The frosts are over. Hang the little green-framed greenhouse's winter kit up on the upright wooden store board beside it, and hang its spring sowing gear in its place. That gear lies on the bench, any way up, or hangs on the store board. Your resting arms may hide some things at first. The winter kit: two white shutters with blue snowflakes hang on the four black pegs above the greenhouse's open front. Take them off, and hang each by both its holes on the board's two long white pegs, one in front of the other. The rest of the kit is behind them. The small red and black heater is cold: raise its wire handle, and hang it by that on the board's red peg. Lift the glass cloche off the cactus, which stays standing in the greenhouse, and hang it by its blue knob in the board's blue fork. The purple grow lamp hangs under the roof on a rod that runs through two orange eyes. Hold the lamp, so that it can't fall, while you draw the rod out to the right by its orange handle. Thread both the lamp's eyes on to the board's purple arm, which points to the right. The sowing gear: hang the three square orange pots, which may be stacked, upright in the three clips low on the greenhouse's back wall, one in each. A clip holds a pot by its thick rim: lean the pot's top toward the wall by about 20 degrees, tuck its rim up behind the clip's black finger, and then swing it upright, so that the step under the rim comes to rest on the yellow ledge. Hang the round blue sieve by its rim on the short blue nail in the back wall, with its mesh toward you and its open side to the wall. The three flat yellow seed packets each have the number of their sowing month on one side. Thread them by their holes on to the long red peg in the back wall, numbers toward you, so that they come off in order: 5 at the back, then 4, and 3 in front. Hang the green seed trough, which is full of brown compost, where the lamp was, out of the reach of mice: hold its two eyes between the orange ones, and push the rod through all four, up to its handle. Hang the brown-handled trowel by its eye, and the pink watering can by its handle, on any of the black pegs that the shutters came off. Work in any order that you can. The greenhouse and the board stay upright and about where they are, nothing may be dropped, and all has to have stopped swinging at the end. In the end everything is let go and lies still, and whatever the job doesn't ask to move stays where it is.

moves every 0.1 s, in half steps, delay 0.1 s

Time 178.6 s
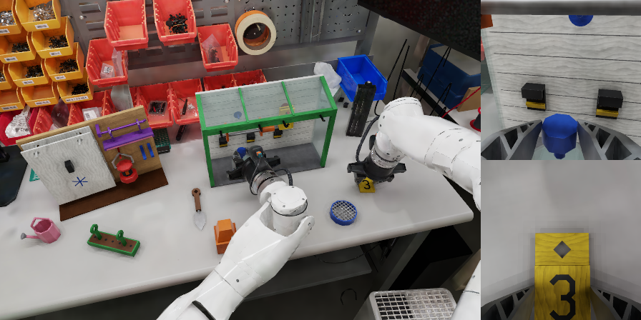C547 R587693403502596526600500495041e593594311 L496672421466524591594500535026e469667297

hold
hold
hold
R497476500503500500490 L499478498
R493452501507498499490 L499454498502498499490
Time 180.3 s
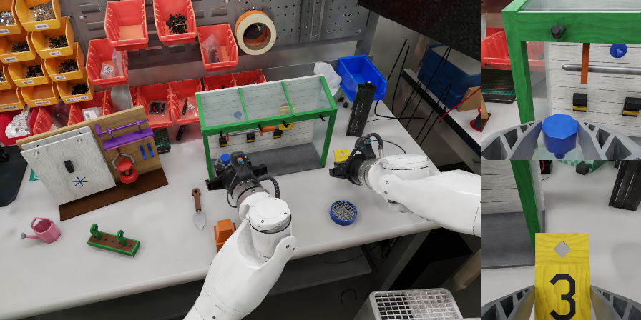C547 R568675406489563577599501513041e613594288 L484658400468528591594501533026e463678284

R464482503525496503490 L431496478
R462484504524496504490 L426498487500498497490e466516473
R461484505524496504490 L424498491e469512476
R462484510524496504490 L426500500503496500490
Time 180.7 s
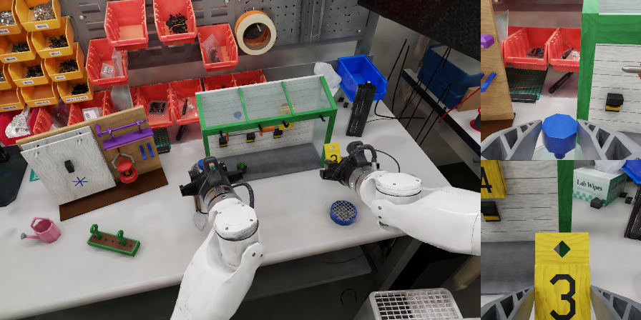C547 R560670408485547587599502516041e614597288 L470657396469529590595500532026e455681279

R457484511525496503490 L425502508503496500490
R456484512525496503490 L426506513501496502490
R453488514522496503490 L425508518503494500490
R454486519524496504490 L429510523503494500490
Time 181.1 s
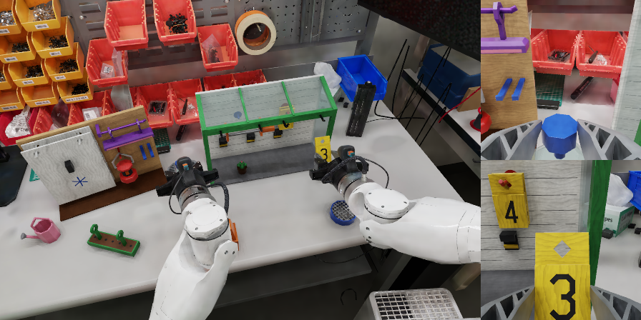C547 R553666410482530594598502518041e611599293 L455658398466528590594500535026e447682276

R455484523525498503490 L429514523503492500490
R455488527525500503490 L430512527504492502490e445488505
R451486531524498504490 L431512529504494502490e445484508
R454490532521498504490 L435512528502494503490
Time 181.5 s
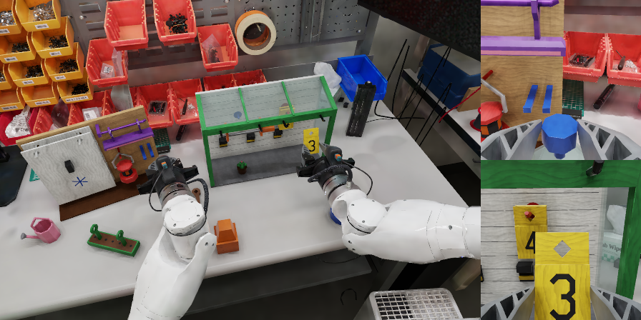C547 R545662415481511597598501519041e605601303 L441660403462525589592499539026e439681277

R469492522514498502490 L458508518
R472494522513500500490 L482502509
R475486527514502502490e480530523 L497498502
R471490525511500501490e485534520
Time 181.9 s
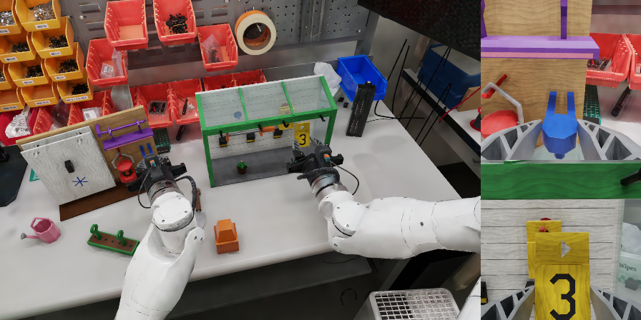C547 R539660420481500598598501519041e599604310 L434662405460524588591499541026e434679277

R483494521510502503490
R486492518510502503490
R484492515507500502490
R487492513506500501490e498524504
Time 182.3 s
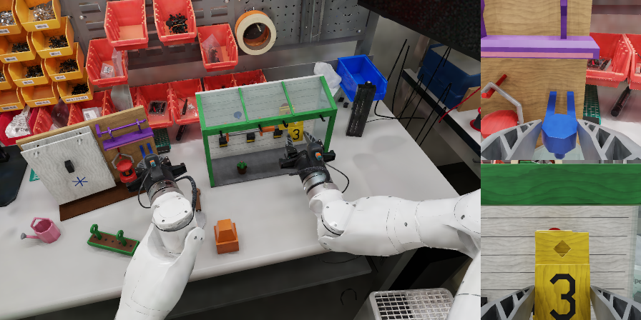C547 R535659424482494598598500519041e595609314 L434662405460525588591499541026e434679277

R490490513507500502490e501526502
R496494514505502503490
R494494512506502501490
R492490506
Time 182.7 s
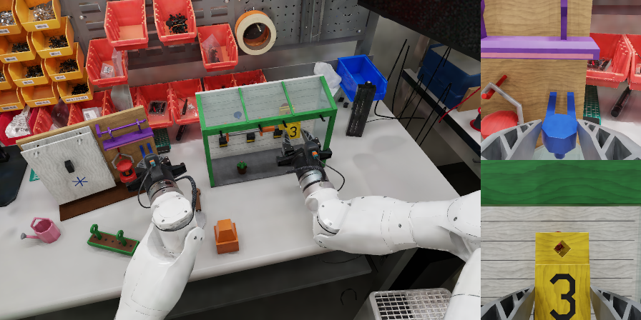C547 R534659426482491598598500518041e595613315 L434662405460524588591499541026e434679277

R495494504e503510498
R498494501e506508495
R503494500
R501494502
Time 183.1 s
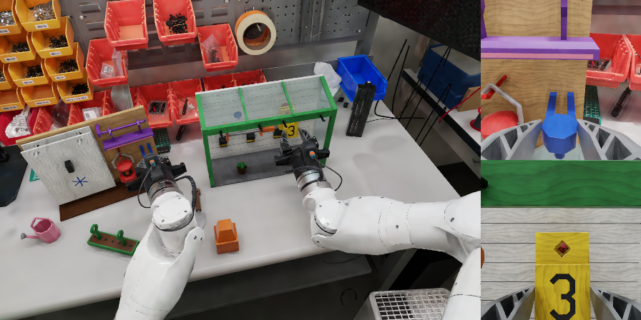C547 R533659427482490598598500518041e594615315 L434662406460524588591499541026e434679277

R498492501
R498494501
R498494501
R498496501
hold
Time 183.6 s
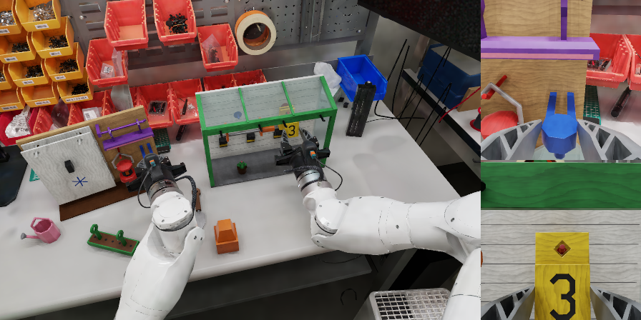C547 R533658427482490598598500518041e594615315 L434662406460524588591499541026e434679277

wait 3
L498502507502498499490
R500500503 L494502512
R498502504 L496504514499496498490
R498504504501502502490 L496502514499496496490
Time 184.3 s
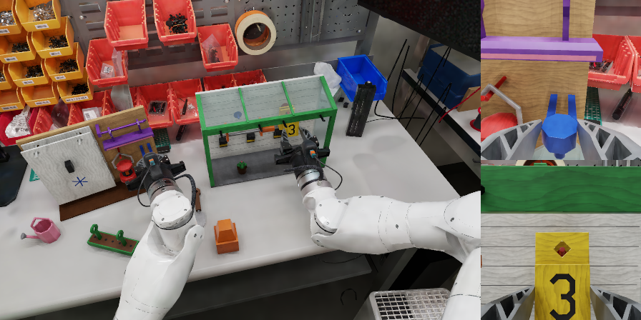C547 R533658427482489598598500518041e594615315 L434662407459524588591498542026e434679278

R498506501e505522496 L497502510
R498508501e509522493 L495502509
R504510502 L497502512
R502508503 L496500514
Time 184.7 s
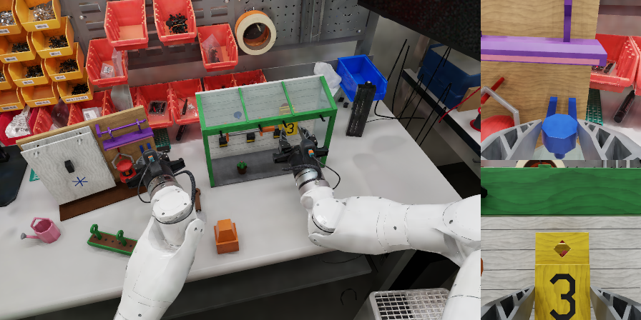C547 R532657428483488598598501517041e594617315 L433662409458525588590497544026e435678280

R500506503 L496502514
R500506503 L494502515
R500508503 L494502515
R498506504e506516495 L493502513
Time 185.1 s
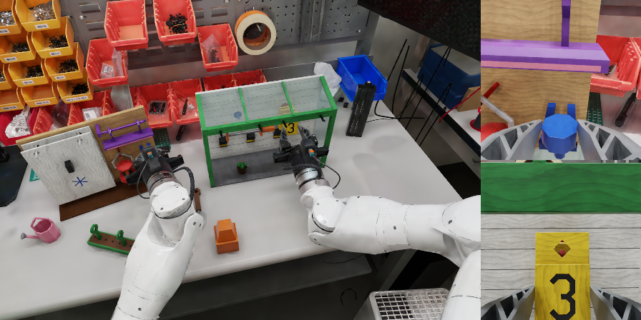C547 R533657429483488598599501517041e594618315 L432662412459525588590497543026e435677282

R498506504e506518495 L493502513
R504508502 L493502513
R504510502 L494502512
R500508503 L496502508
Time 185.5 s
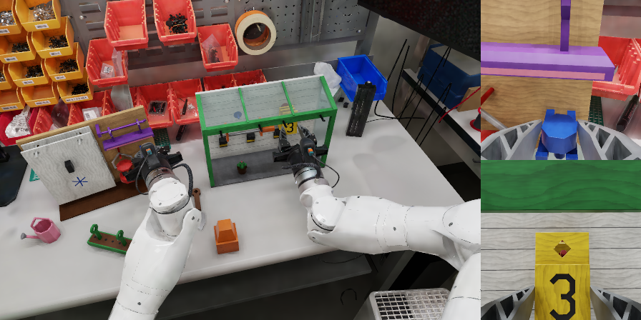C547 R532658430483488598598501517041e595620315 L431662415459525588590497543026e435676284

R499506506
R498508504
R498508504
R498510504
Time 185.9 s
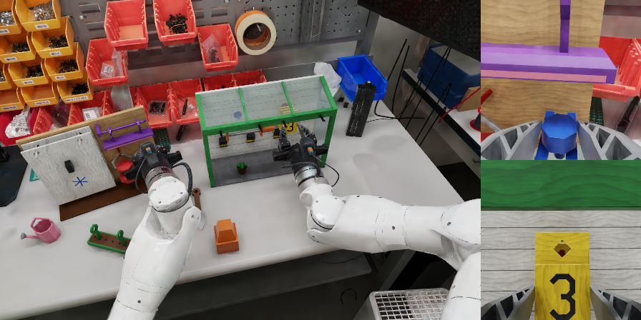C547 R532658431483488598599501517041e594620315 L430662415459525587590497544026e435676284

R498510504e502514499
R498510504e502516499
R499510506
R500508510
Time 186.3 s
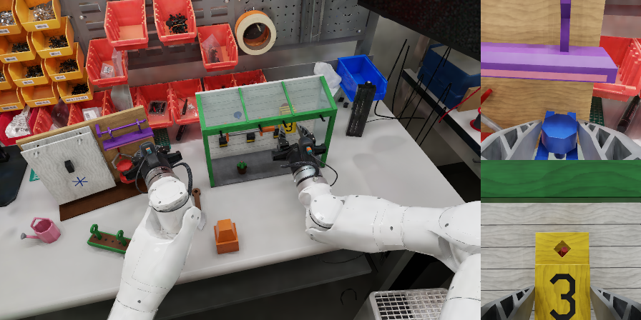C547 R532658432483488598598501517041e594622315 L430662415458525587590497544026e435676284

R497508512
R496506514
R496506508
R498504501
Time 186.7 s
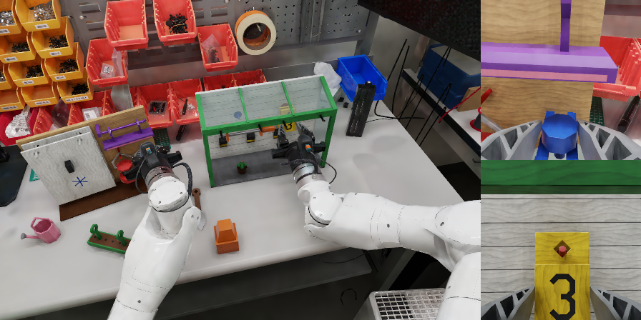C547 R532659434483488598599501517041e593623316 L430662415458525587590497544026e435676284

R499506498
R499506498
R499506498
R499506498
R500504500
hold
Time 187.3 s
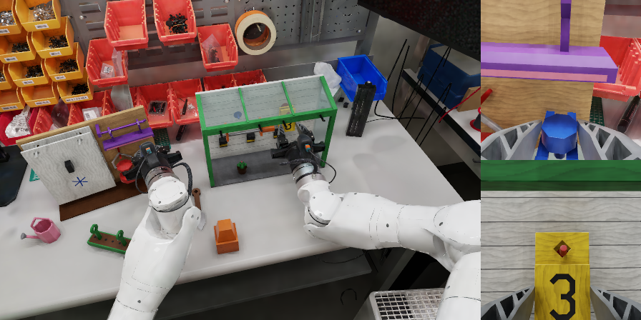C547 R531659434483488598598501517041e592623316 L430662415458525587590497544026e435676284

hold
hold
R501502502 L500504500
R501504502 L500508500
R501504502498500501514 L500508497500498500518
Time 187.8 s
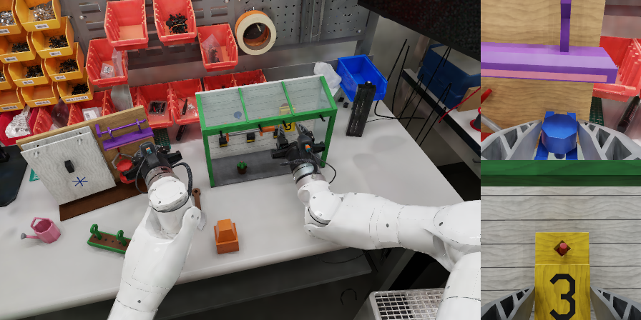C547 R532660434483488598599501517041e592623316 L430662416459525588590496544026e435676284

R499502498498498501512 L500508497498498501518
R499498498500500500510 L503506498498500501516
L504506499
L504504499
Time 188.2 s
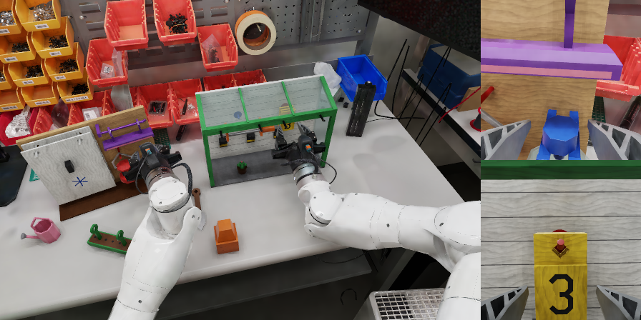C547 R532660434483489598599501517051e593623316 L430663415458525587589496545043e435676284

R497498500 L503504500
hold
R502500483 L511496476
R506502465 L523488454
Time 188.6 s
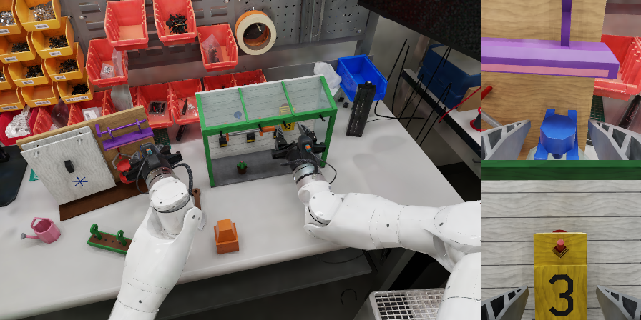C547 R532660434483489598598501517051e593623315 L430663415458525587590497544043e435676283

R513506449 L537484443498510501500
R516508439 L543486441497520502500
R513506462 L534494450495530504500
R509502488 L527498461492534503500
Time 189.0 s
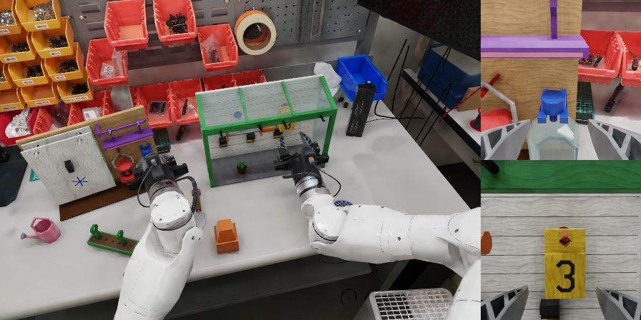C547 R533661424482489598598501518051e597622312 L438661404466527590594500535043e432679276

R506496501e509508493 L518498465492534506500
R503498500e507510492 L522496467492536506500e403462464
R504504499 L521498465492536506500e394448466
R504504499 L521496465492536506500
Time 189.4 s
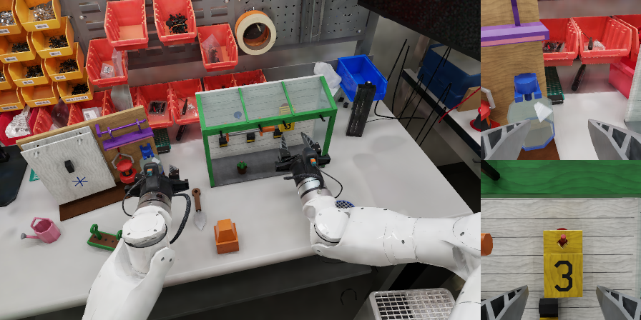C547 R533661423483489598598501517051e599623311 L444662397490533594599504509043e417675267

L524500466491536507500
L520498467491534507500e415426470
L522498467492534506500e415412473
L522498467493536508500
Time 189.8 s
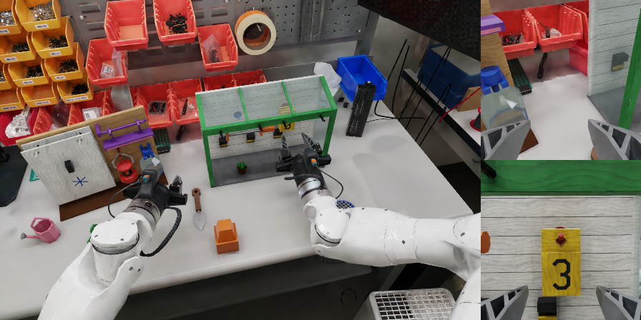C547 R534661423483489598599501517051e599623311 L450663390513539591598508482043e400662261

L524502466491536507500
L520502467491536507500
L519500470491536507500e457418488
L516498472493534508500e465422494
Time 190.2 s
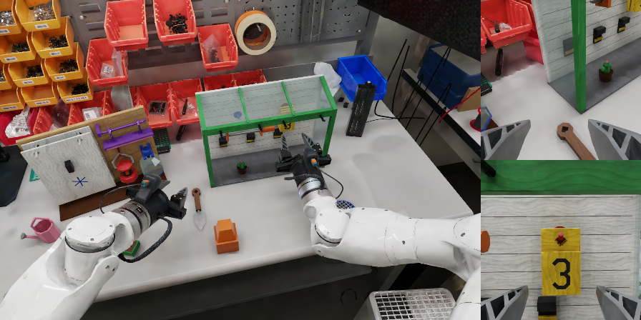C547 R534661423483489598599501517051e599623311 L457664382536546581589510455043e389647257

L519504470491534507500
L521508468491534507500
L521502471492534506500
L522502470491534507500
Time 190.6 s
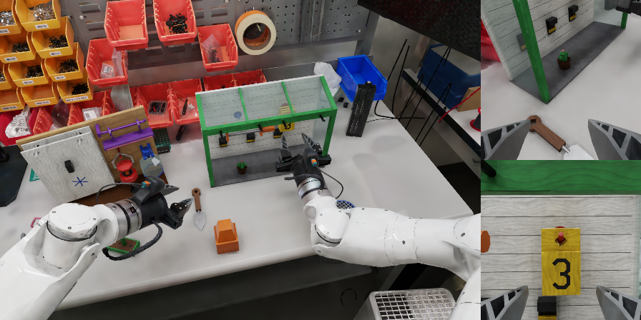C547 R534661423483489598599501517051e599623311 L462665375553553566574510433043e385637258

L521502471491534507511
L523502471491536505511
Re505508493 L526502472491536505507
Re505510493 L526502472491536505500
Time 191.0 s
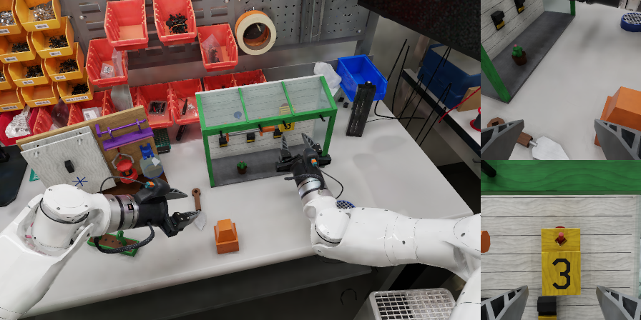C547 R533661423483489598598501517051e599623311 L467666368565560546553507415053e386635263

L526500475492532503500
L520502480492526503500
L516500482494522502500
L509498493498512501500
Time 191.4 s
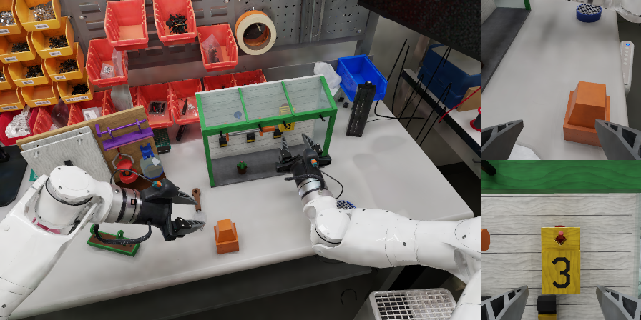C547 R534661423483489598599501517051e599624310 L472667362572564527533503406053e388636271

L508500494498510501500
L510500490497512502500
L511500491497512502500
L511498491498512501500
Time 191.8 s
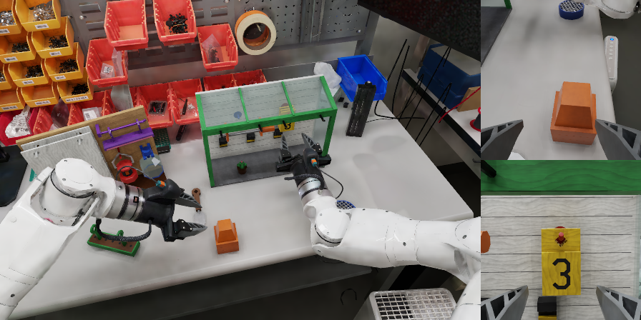C547 R534661423483489598599501517051e599624310 L474667360573566519525501403053e389636275

L511498491498512501500
L509498493497512502500
L505498496498506501500
Le498490501
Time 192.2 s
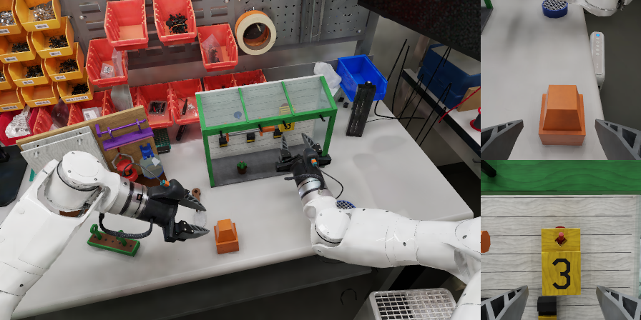C547 R534661423483489598599501517051e599624310 L476667358573567512517500401053e390636278

hold
hold
hold
hold
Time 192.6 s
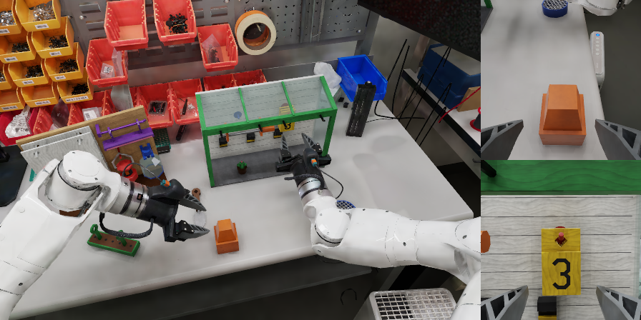C547 R534661423483489598599501517051e599624310 L476667358573567512517500401053e390635278

hold
L514512502503500488500
L525528503504500476500
L513530497499500483500
L511522501500500487500
L517516505503500488500
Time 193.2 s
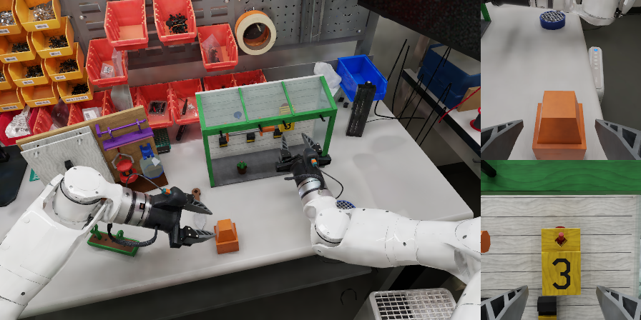C547 R534661423483489598599501517051e599624310 L479671358580558513516500401053e390638275

L520524502500498487500
L515516503500498490500
L511512501
L512508503
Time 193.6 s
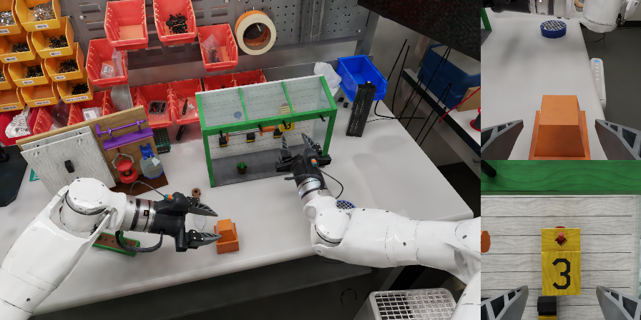C547 R534661423483489598599501517051e599624310 L482674359584552514516500401053e391641274

L512510503500500497500
L514512502
L513516500
L510512500
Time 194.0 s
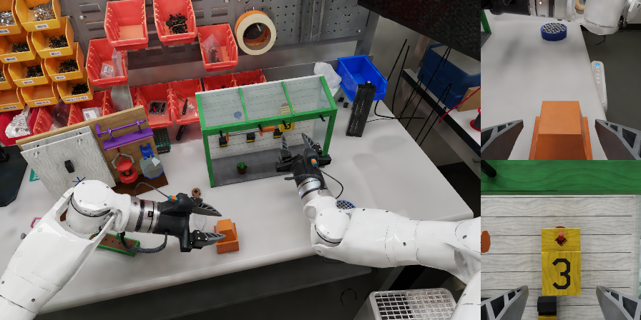C547 R534661423483489598599501517051e599624310 L485675359585550515517501401053e392643275

L504508499
L503506500
L502506499499500498460
L500504500499500498460
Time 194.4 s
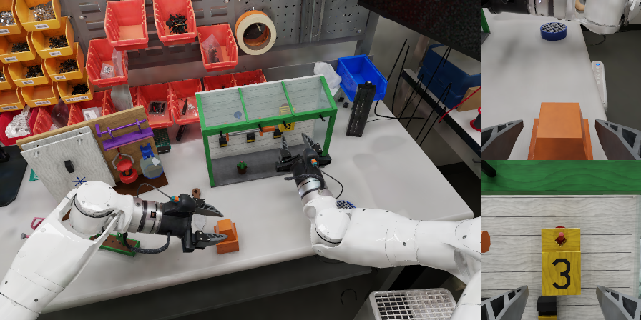C547 R534661423483489598599501517051e599624310 L486676359585550514516501401047e392643275

L500504500499500498460
L500502500500500500465
L500502500500500500465
L500502500500500500465
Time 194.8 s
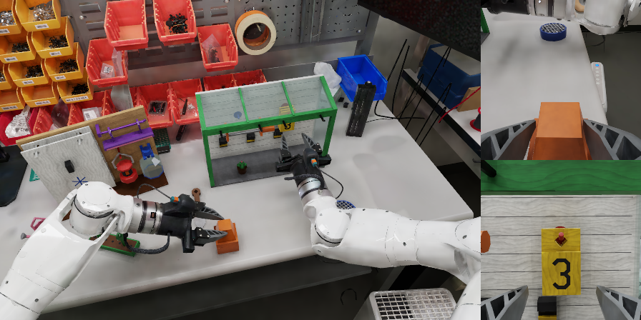C547 R534661423483489598598501517051e600624310 L486676359586550514516500401035e392643275

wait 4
R498502501486494496500 L500488500
R497504502471488492500 L500474500
R505488503469488494500 L500446500
R507480502471490495500 L501420502
R507480499469490494500 L511428507517502505490
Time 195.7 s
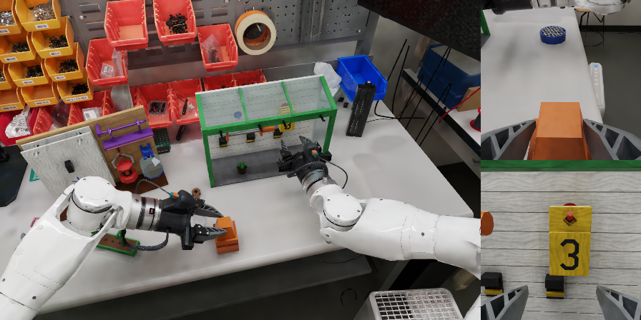C547 R533665423475511596597500525051e605618306 L486671359585551514517499401035e392642276

R506476498471488495500 L520446510530504509490
R508472494471488495510 L526464510537506512490
R511474491469490494510 L527472512540506512490
R514468492472490494506 L530480512538504513490
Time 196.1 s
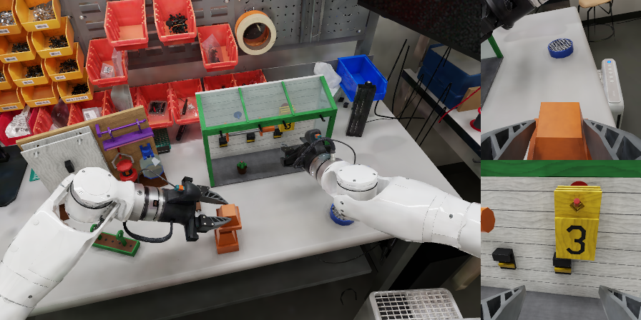C547 R533664420468536588594502534058e608612301 L489663362582553522514520403035e391640277

R514468489472488494500 L533484510538504513490
R516468482471488495500 L535488508538504513490
R518466478471490495500 L535492506538504513490
R519466472471490495500 L538496506537502514490
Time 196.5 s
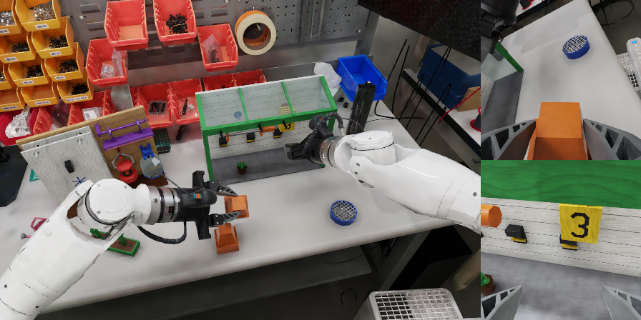C547 R535662415462557573591507542061e609606299 L495660365577552536509547412035e391640276

R517466466471488495500 L538498506537502514490
R516466459472486497512 L542498505536502513490
R515468455472486497512 L541500506536502513490
R516470449471486495507 L543502507536502513490
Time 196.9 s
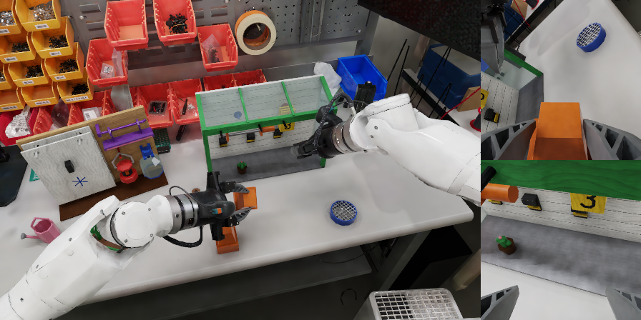C547 R539658406458574553586514548069e608600299 L501660369571549550504569428035e393642277

R515472445471486495500 L545504508537500514490
R515476442471486495500e465414497 L546506507535500516490
R517480438471486495500e444384493 L548508506534500514490
R521478468485492491500 L531502501521500507490
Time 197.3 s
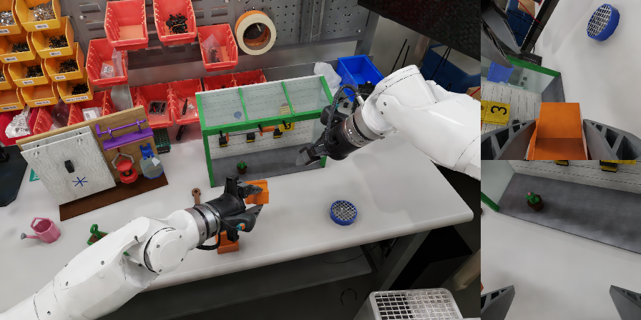C547 R540656392454584528580526553072e604591299 L509662372565541564496586449035e396646280

R517482502499498493500 L532504502520500510490
R504494505 L537502514531498514490
Re482472496 L550508512535500516490
Re476464496 L546512517534498517490
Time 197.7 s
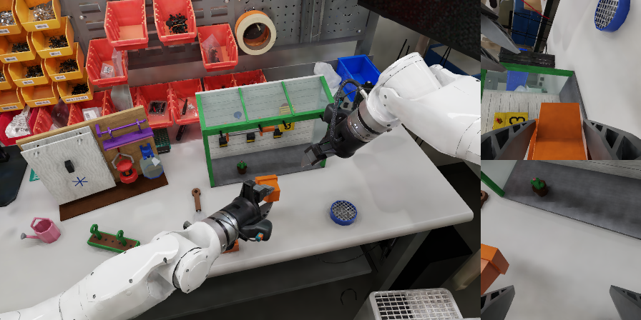C547 R542654389456586524580526555072e599582299 L516663375561533572489594467035e401649285

R504496502 L549512517534498517490
R500494503 L549512517534498517490
L550514519534496517490
Re471464495 L550514522535496518490
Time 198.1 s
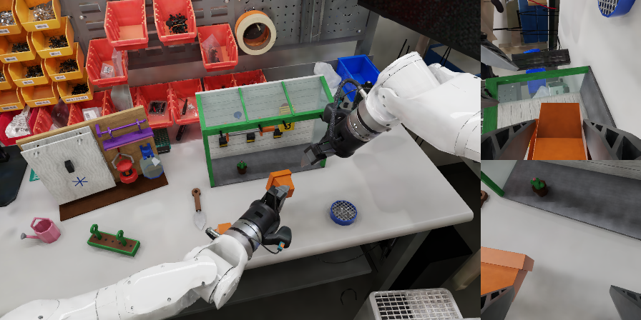C547 R542654390457587524580525555072e597578298 L525665379555521581477597491035e409653292

Re465458494 L549514520530498519490
R507498499 L540512519525498516490
L534508517521496511490
L519506508511498507490
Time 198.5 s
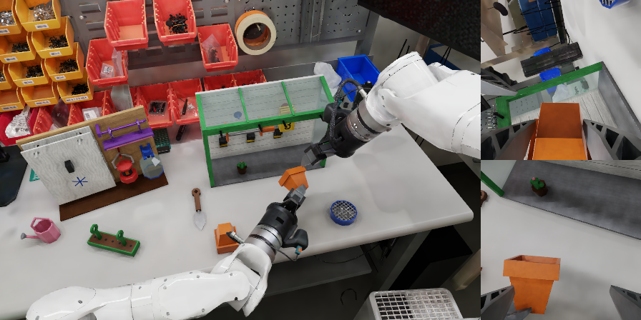C547 R542654390457587524580525555072e593574298 L533667383551509585466594510035e419656298

Re469470496 L516504508508500507490e520516500
Re465466497 L514498512511498507490e522520495
R504500499 L514502512509496505490
L511498511509498505490
